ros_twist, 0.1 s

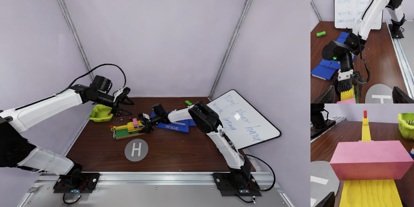R 303 115 53, -24 91 -35, 97 25 -2, 74. L 254 134 277, 3 -88 -47, -100 -4 0, 79. Camera -171 0 651, 78 1 -63, 0 -100 -1

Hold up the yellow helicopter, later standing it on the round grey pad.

right_twist: {linear: {x: 0.000, y: 0.000, z: 0.000}, angular: {x: 0.03, y: 0.02, z: -0.01}}
right_gripper: {position: 0.070}
left_twist: {linear: {x: 0.000, y: 0.000, z: 0.000}, angular: {x: 0.00, y: 0.00, z: 0.00}}
left_gripper: {position: 0.079}
